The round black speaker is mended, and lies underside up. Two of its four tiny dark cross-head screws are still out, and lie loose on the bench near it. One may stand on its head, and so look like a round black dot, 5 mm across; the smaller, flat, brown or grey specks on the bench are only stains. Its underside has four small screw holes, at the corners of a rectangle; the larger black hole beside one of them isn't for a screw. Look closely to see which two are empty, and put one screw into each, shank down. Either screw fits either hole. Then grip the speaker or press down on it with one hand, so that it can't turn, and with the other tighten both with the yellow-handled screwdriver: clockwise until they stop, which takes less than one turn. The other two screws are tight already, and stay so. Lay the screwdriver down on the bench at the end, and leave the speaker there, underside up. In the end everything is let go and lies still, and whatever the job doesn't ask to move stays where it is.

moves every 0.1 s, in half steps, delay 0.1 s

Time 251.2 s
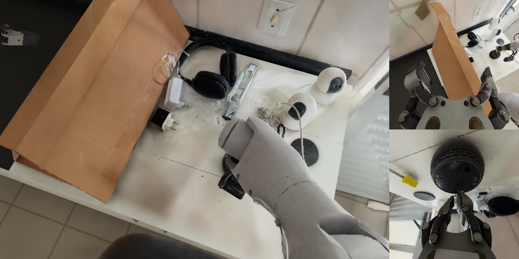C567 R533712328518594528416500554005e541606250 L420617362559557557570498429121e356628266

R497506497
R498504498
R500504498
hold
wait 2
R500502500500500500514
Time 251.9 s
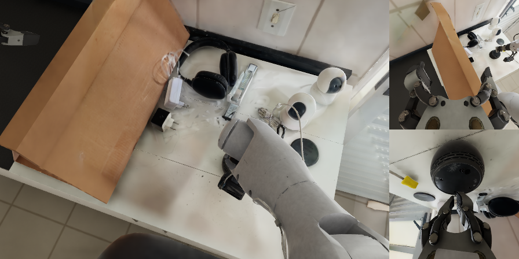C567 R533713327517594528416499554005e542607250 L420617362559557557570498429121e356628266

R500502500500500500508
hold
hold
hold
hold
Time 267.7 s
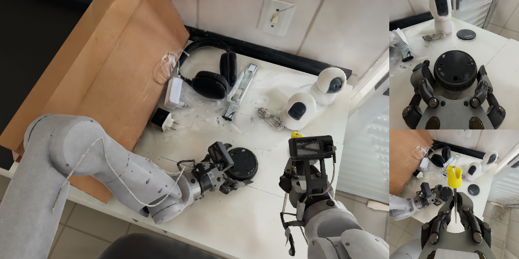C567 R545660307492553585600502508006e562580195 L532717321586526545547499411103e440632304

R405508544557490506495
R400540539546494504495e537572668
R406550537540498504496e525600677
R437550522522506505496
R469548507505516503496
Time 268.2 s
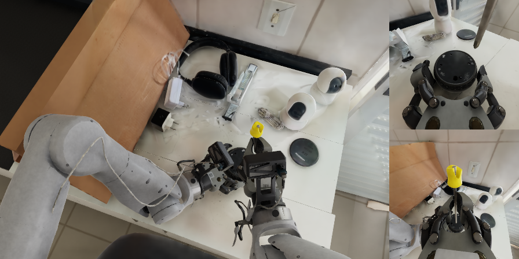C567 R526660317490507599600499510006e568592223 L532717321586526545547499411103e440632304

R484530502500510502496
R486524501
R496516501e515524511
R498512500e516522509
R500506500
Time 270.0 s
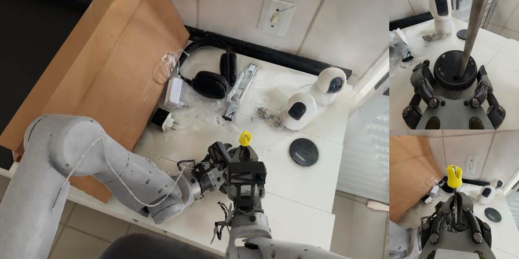C567 R522669317499506600600500501006e570605236 L532717321586526545547499411103e440632304

R502506502
R502504502
hold
R504504501
R504504501
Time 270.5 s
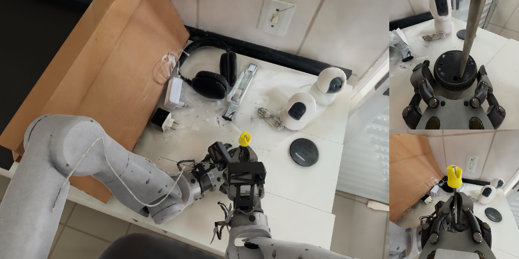C567 R522670317499506600600500501006e571607237 L532717321586526545547499411103e440632304

R504504501
R502504502
R502504500e508506498
R502502500e508506498
hold
hold
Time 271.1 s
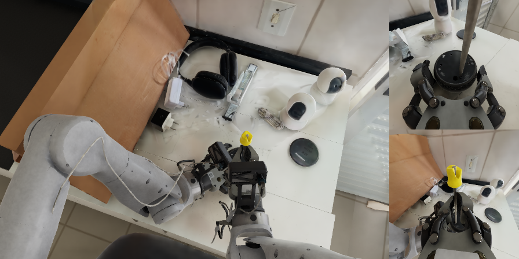C567 R523670318499505600600500501006e572608237 L532717321586526545547499411103e440632304

hold
R500500498
R500496498
R500498498
R498500498
hold
R496502499
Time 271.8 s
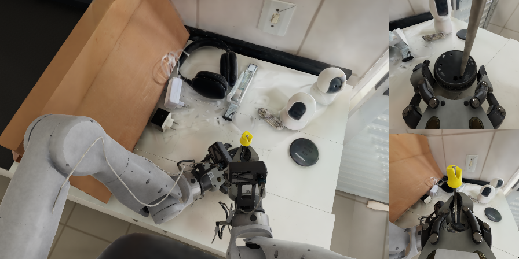C567 R523670317500506600600500500006e572608236 L532717321586526545547499411103e440632304

R496502499
R495502497
hold
hold
hold
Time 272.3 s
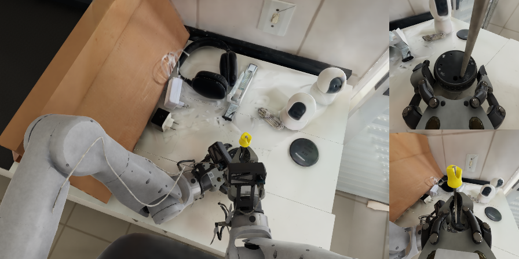C567 R523671317500506600600500500006e572609237 L532717321586526545546499411103e440632304

hold
hold
R498500500
R500502502
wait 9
R502500500
R504502499500508500496
R504502499500516500496
R500502500500522500496
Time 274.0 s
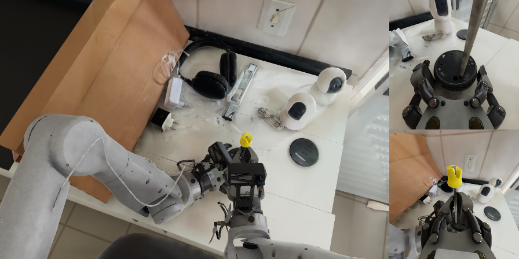C567 R523671317502505600600500498006e572609238 L532717321586526545546499411103e440632304

R500502500500528500496
R498504500500530500496
R496504499500530498496e239378513
R493498495501532487495e276424498
R487498497499528488495
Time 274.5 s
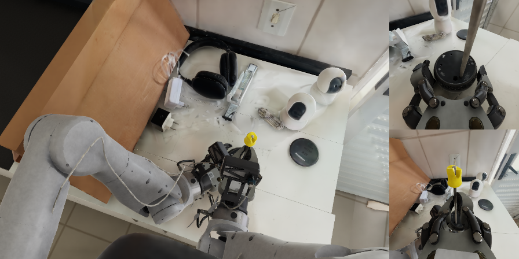C567 R525671317531506595595503469006e542599244 L532717321586526545546499411103e440632304

R494502499499528496495
R496502499500528498495
R496502499500528498495
R495502497500530498495
R496500499498512500495
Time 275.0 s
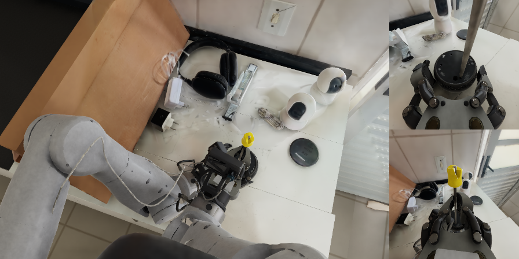C567 R525671317555505583583501445006e520598243 L532717321586526545546499411103e440632304

R494500499500492500495
R498500498500492498496
hold
hold
hold
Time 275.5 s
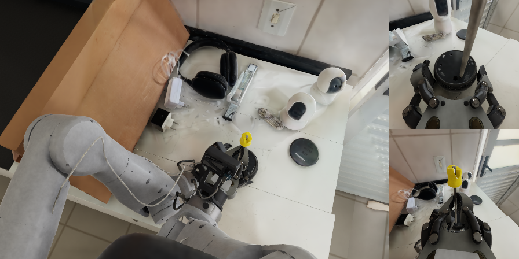C567 R524671317555505583583500445006e518598243 L532717321586526545546499411103e440632304

hold
R500496498500494500496
R500492498500490500496
R502488500500478500496
R500486502500468500496
R504486501502454502496
R504488501502444502496
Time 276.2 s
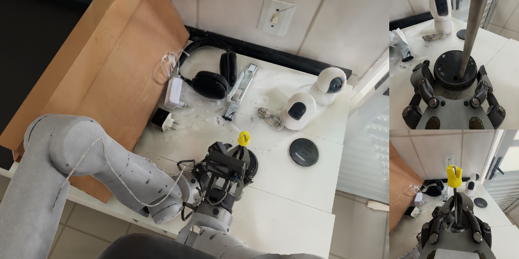C567 R522670317535506593594500465006e523594240 L532717321586526545547499411103e440632304

R512494497500444500496e584480483
R514494497500444500496e595488485
R518500498498444502496
R518500498500444500496
R516496500502444498496e578508491
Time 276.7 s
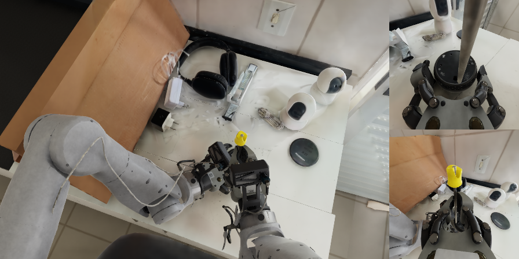C567 R520669317478506597598501522006e540590236 L532717321586526545547499411103e440632304

R517498502502444498496e594518491
R520496506501446504496
R516498507502444502496
R511500506502448500496e579544503
R511502506502454500496e585548497
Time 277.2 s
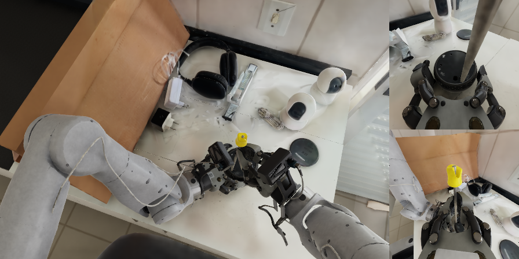C567 R519669315433506574574501567006e554595236 L532717321586526545547499411103e440632304

R512492508503468505496
R508494507503476503496
R500498502502486502496e528522498
R503498503e523512493
R502494502
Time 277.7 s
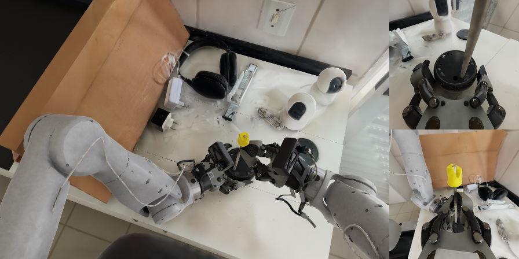C567 R521670316415507552552500585006e567603237 L532717321586526545547499411103e440632304

hold
hold
hold
hold
hold
hold
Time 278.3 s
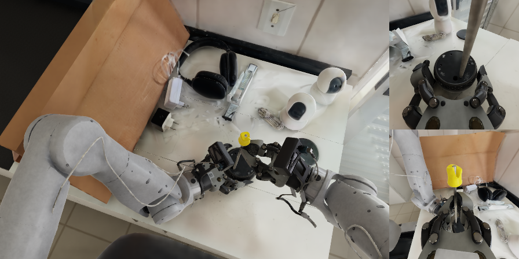C567 R521669316415506552552500585006e569605236 L532717321586526545547499411103e440632304

hold
R502506500500486500496
R503510497500472500496
R505510505500482500496e537540500
R504508507e536526488
R505502503
R504504501
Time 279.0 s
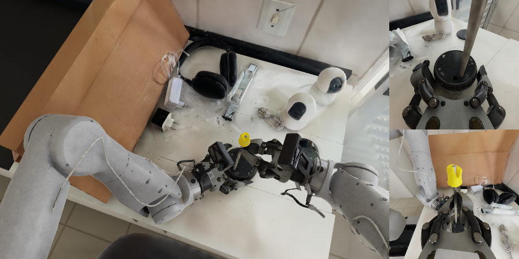C567 R521671316409506541541501591006e574611237 L532717321586526545547499411103e440632304

R502504502
R502504502e516508490
R502504500e518510490
R504504499
R502506500
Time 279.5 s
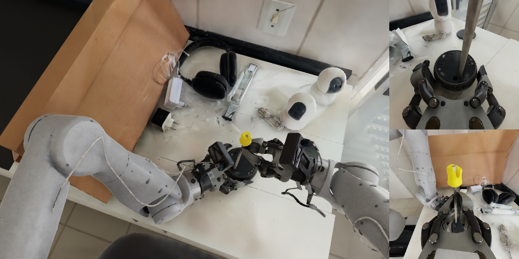C567 R522671316409505541541501591006e576612236 L532717321586526545547499411103e440632304

R502506500
R502504500
R502504500
R502504500
R500504500
R500504498
R500504498
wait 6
R500500498
R500502498
R497502497
R497502497
R499502496
R499502496
R497502497e509502494
R497502497e507502494
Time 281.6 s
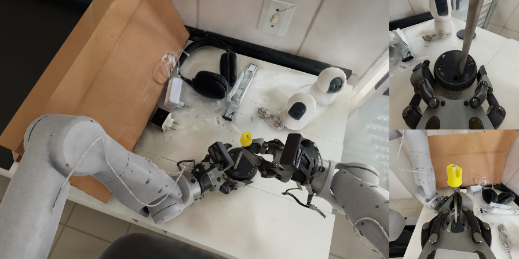C567 R522671316409505541541500591006e577612236 L532717321586526545547499411103e440632304

hold
hold
hold
hold
hold
hold
R497502497
R499502496
R500504498
R500502498
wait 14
R502502498
hold
hold
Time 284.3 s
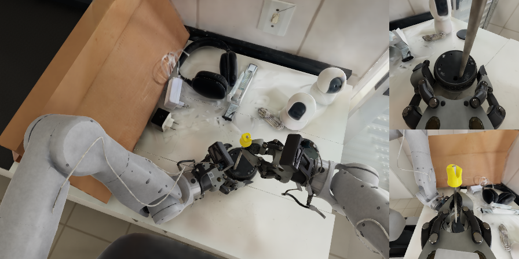C567 R521671316409505541541500591005e577613235 L532717321586526545547499411103e440632304

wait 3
R500502502
R498504502
R498504502500510500496
R500504502500520500496
R502504500500528498496
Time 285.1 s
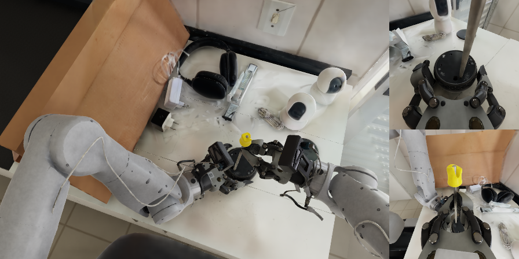C567 R521671316411505546546501589006e578612234 L532717321586526545547499411103e440632304

R502504500500534498496
R502504498500534498496e515478466
R503504497498534498496e517484466
R503504497498520498496
R501504496
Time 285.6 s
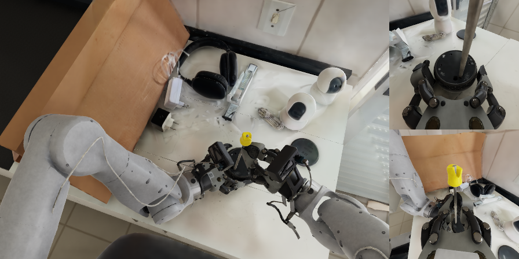C567 R522671317427505569569501573005e580607227 L532717321586526545547499411103e440632304

R502504500
R502504500
R502504500
R502504500
R502504500
R502504500
R502504500
R502504500
R502504500
R502504500
R502504500
R502504502500516498496
R503504503500532498496
R500504500498536498496
R502504498498534500496
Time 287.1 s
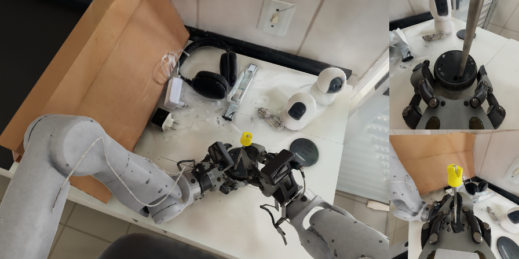C567 R522671317439505579579500561006e580605226 L532717321586526545547499411103e440632304

R502504498500534500496e513510493
R500504500500534500496e516518498
R502504502498536502496
R502504500498536502496
R500504500498534500496
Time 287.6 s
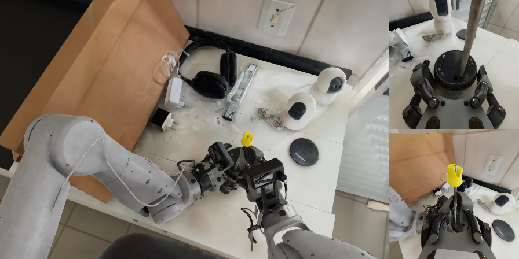C567 R523672317468505595595500532006e582608226 L532717321586526545547499411103e440632304

R498504500500534500496
R498504500500536500496e504554536
R498504500498536500495e500560539
R500504500498534502495
R498504500500534502495
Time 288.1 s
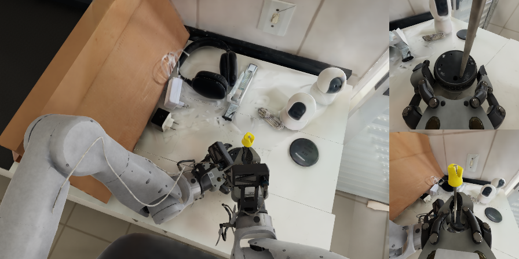C567 R524672317500505600600500500006e582619234 L532717321586526545547499411103e440632304

R498504502500536502495
R499504504497516503495e485524524
R497504503
hold
hold
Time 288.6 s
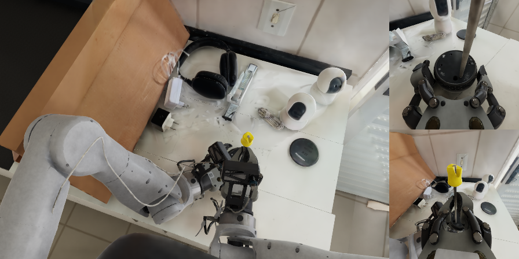C567 R524672317516506599599501484005e580628240 L532717321586526545547499411103e440632304

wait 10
R502502500500496500496
R502502500500490500496
R504502499498494500496e492462493
R504502499e488472501
hold
hold
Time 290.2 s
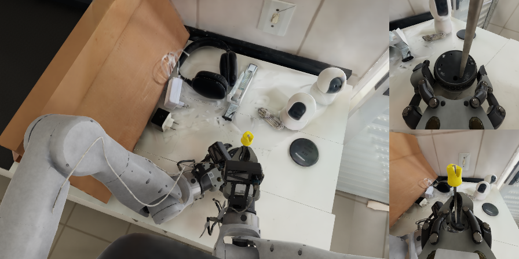C567 R524672317512506599599502488005e578623239 L532717321586526545547499411103e440632304

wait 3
Re482474504
Re463452510
Re451442511
Re447444510
Re444448508
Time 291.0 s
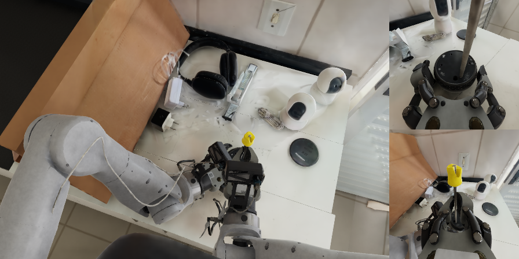C567 R524672317512507599599502487005e572615241 L532717321586526545547499411103e440632304

Re442450507
Re440454505
Re437456504
Re435460502
Re433464501
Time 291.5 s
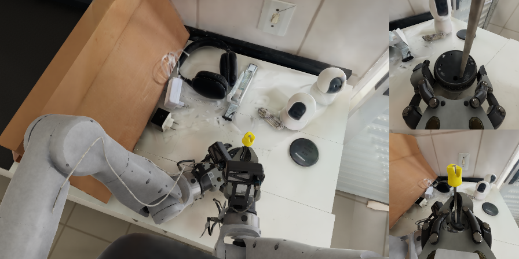C567 R524672317513506599599503487005e557603242 L532717321586526545547499411103e440632304

Re430466499
Re428470498
R496502501e427474496
R496502501
R496502499
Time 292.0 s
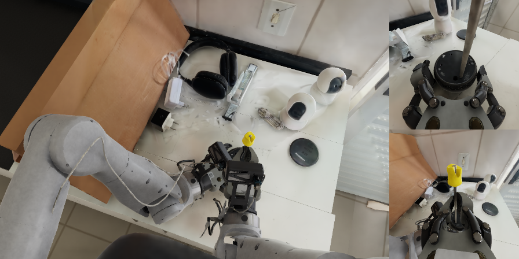C567 R524672317513506599599502487005e542596241 L532717321586526545547499411103e440632304

hold
hold
hold
R500502500500512498496
R500504498500524498496
R490504500500530500495
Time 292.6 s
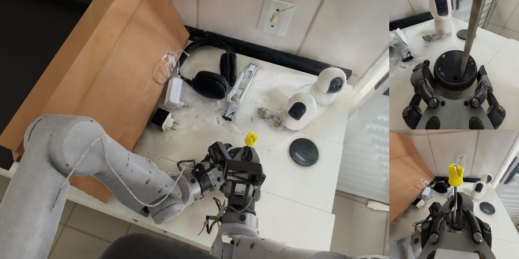C567 R526672317520506598598501480006e538596242 L532717321586526545547499411103e440632304

R490504500500534502495
R488504501500536502495e406504502
R484504500498536498495
R484504500498534498495
R485504499500534500495
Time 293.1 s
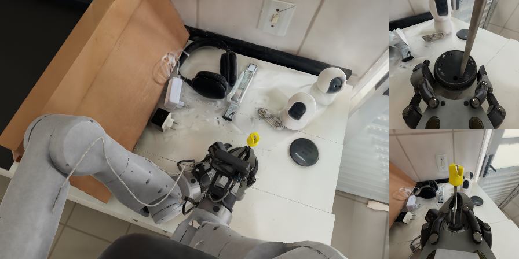C567 R527672317553506585585501447006e524599244 L532717321586526545547499411103e440632304

R484504502500518500495
R484504502
R486502501502488500495
R486502501502476500495
R496502499500470498496
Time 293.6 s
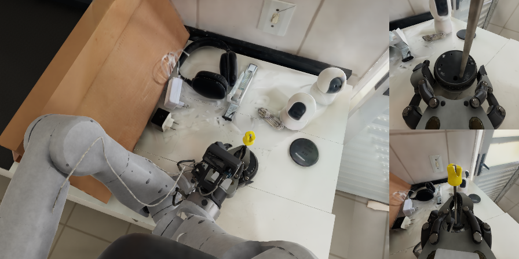C567 R525672317557506582582501443006e518599244 L532717321586526545547499411103e440632304

R500502498498472500496
R502496498498480500496
R502490498500488500496
R500480498500482500496
R498472500502474500496
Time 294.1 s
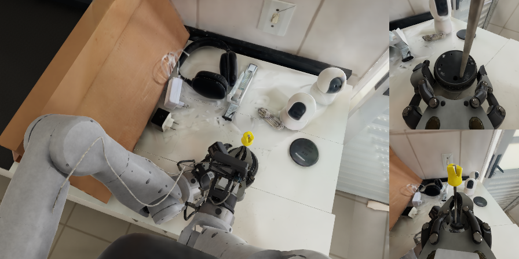C567 R524672317540508592592500460006e522596241 L532717321586526545546499411103e440632304

R504474501504484499496
R504482501e520494496
R497486505e515500501
R495490503
R493492504
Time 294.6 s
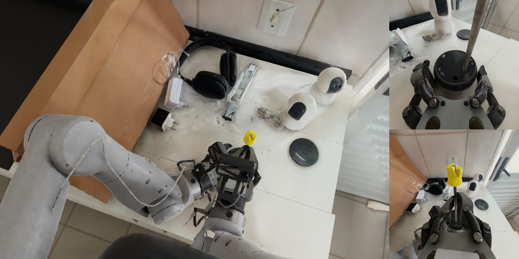C567 R525670317532508594595499468005e527592239 L532717321586526545546499411103e440632304

R493492504
R495494503
R496496501
hold
hold
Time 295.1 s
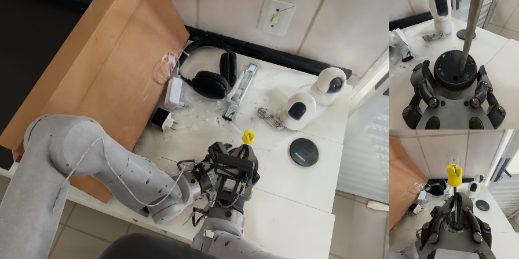C567 R524669317531506595595500469005e527592239 L532717321586526545546499411103e440632304

hold
R498500500500486500496
R496500501500472500496
R508500498500458498496
R510498498500448498496e570486484
R520498496498448498496e582492484
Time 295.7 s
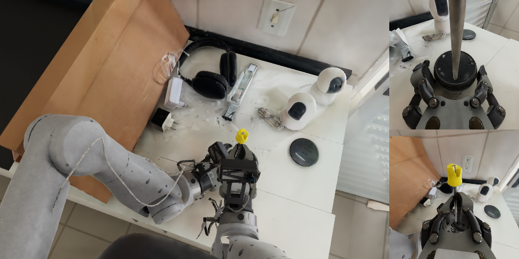C567 R520669317503506600600501497005e531591237 L532717321586526545546499411103e440632304

R524502497498450502496
R522502499500448500496
R521502502500446498496e561514499
R519500502501448496496e573520498
R522498505502450500496
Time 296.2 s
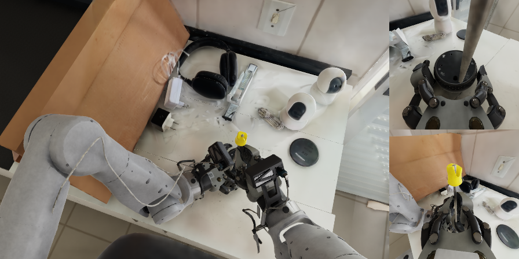C567 R520669316450507587587501550005e547592235 L532717321586526545547499411103e440632304

R517500504500446500496
R515502505502446500496e574548508
R513502505502446500496e582560509
R514496507502446502496
R510500510504462501496
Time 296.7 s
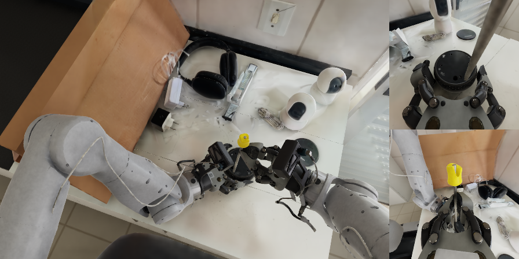C567 R521669314413508549549502587005e564602237 L532717321586526545547499411103e440632304

R506508511502480502496e542548505
R501510504500490502496e543534490
R505500505
hold
Re509502494
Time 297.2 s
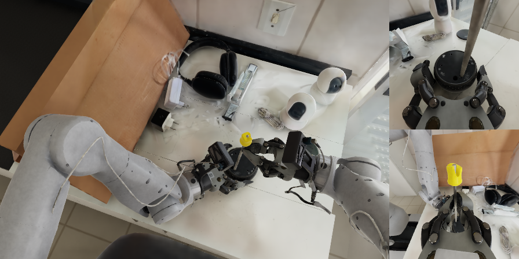C567 R522670315407506536536501593005e572611239 L532717321586526545547499411103e440632304

Re509502494
hold
hold
hold
R500506500
R500512500
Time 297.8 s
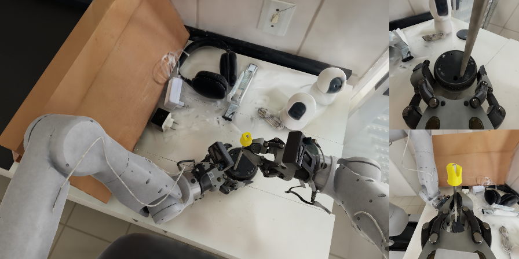C567 R522670315407506536536501593005e573612238 L532717321586526545547499411103e440632304

R500512500
R500508500e526514486
R500504500e529514483
R504504499
R504506501
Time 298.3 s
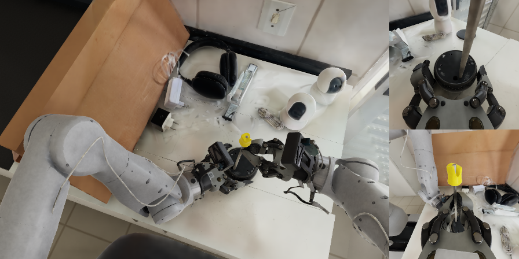C567 R522672316407506536536501593005e576614237 L532717321586526545547499411103e440632304

R504506501
R504506499
R504506499e514508491
R504506499e514508491
R504506499
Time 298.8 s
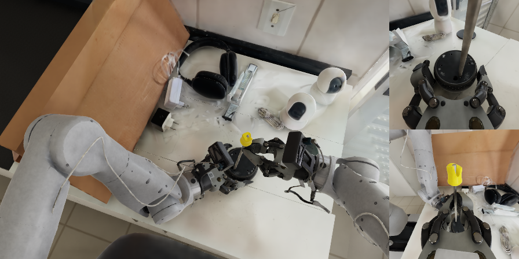C567 R522672316407505536536501593005e577615237 L532717321586526545547499411103e440632304

R502506500
R502506500
R502506500
R502506498
R502506498
R500506498
R500506498
R500506498
R500506498
R500506498
R500506498
R500504498
R498502498
R497502497
R497502495
R499502494
R501502496
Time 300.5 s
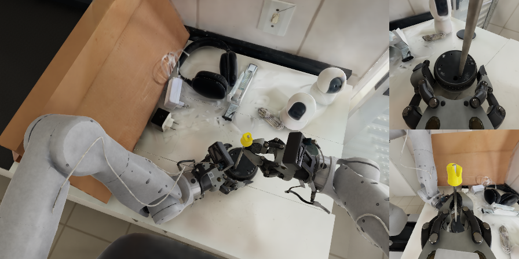C567 R522672316407506536536500593005e578616236 L532717321586526545547499411103e440632304

R499502496
R497502497
R499504496
R501504496
R499502496
R499502496
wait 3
R502502500
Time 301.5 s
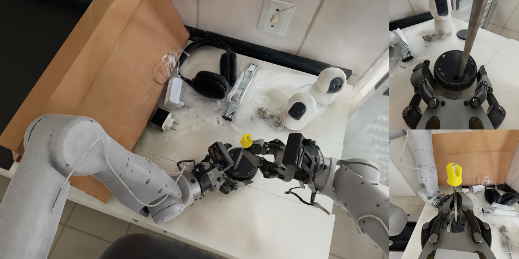C567 R522672315407506536536501593005e578616236 L532717321586526545547499411103e440632304

hold
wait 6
R502502500500492498496
R502502500500484498496
R498502502500504500496
R499502504500526502496
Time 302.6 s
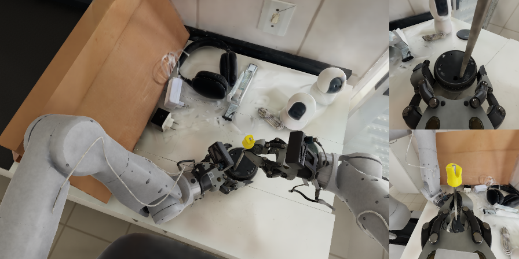C567 R523672315405507532532501595005e578617237 L532717321586526545547499411103e440632304

R500496498500512500496
R499498496500492500496
R500498502500492500496
R497498505
R497496503
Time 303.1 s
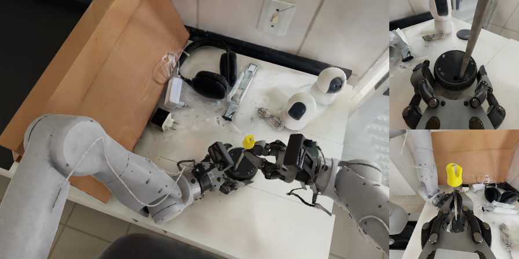C567 R523673315407507536536501593005e579615235 L532717321586526545547499411103e440632304

R497496503
R497496503
R497496503
R497498503
R498498500
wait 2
R496500501500500498496
R494504499499500494496
R494504499499512496496
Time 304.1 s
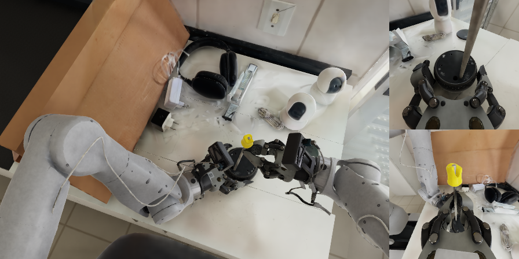C567 R523673315407507536536501593005e578615236 L532717321586526545547499411103e440632304

R500504500500524498496
R503504497500532498496
R505504497498536498496
R505504495498536498496
R505504495498536498496
